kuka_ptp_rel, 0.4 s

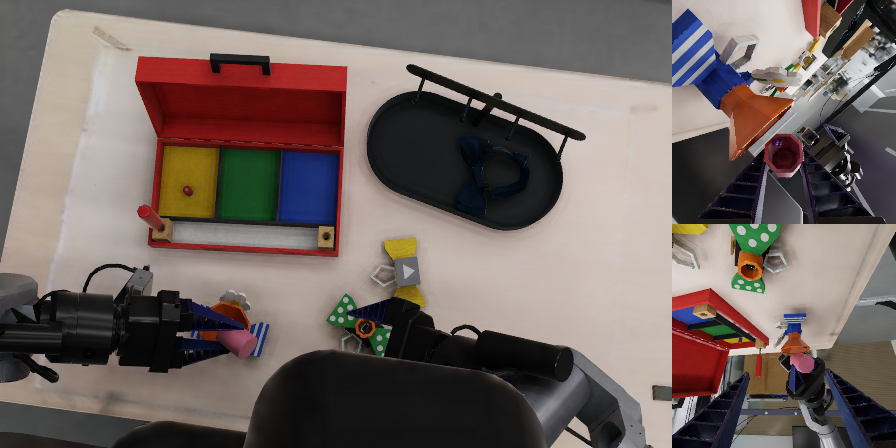R joints -3 -46 47 -121 -54 39 48, 179 4 156, 12 69 -71, -99 16 -1, 81. L joints -22 58 -81 -68 2 -57 -64, 175 150 115, 13 -92 -37, 72 -17 67, 34. Camera 137 10 1222, 18 2 -98, 14 -99 0

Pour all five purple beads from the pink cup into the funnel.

R: GRIP(82.1)
L: PTP_REL {A1 -1.73, A2 -11.30, A3 -1.07, A4 23.38, A5 0.61, A6 -19.66, A7 -4.92}
L: GRIP(0.0)
